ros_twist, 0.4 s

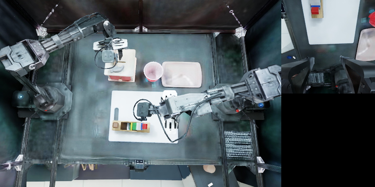R -96 -127 263, 0 -13 -99, 100 -6 0, 51. L 189 122 155, -32 -5 -94, 9 -100 2, 36. Camera -176 -12 974, 23 1 -97, 1 -100 -1

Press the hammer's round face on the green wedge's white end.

right_twist: {linear: {x: 0.000, y: 0.000, z: 0.000}, angular: {x: 0.00, y: 0.00, z: 0.00}}
right_gripper: {position: 0.052}
left_twist: {linear: {x: -0.001, y: 0.000, z: -0.025}, angular: {x: -0.01, y: 0.00, z: 0.02}}
left_gripper: {position: 0.037}
